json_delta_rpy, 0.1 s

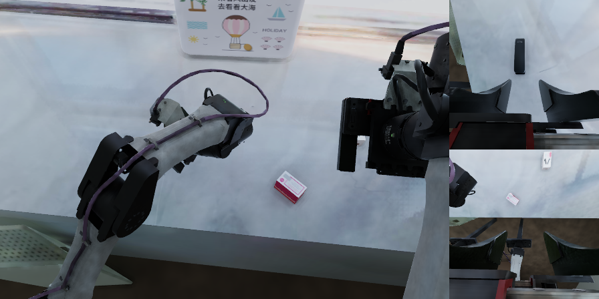R 274 -277 320, 46 0 -89, 1 -100 0, 87. L 392 100 81, 30 80 -52, 94 -34 0, 65. Camera 35 -72 770, 47 5 -88, 11 -99 0

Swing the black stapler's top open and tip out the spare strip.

{"left": {"rotation": {"roll": -0.1, "pitch": -0.1, "yaw": 0.1}}}
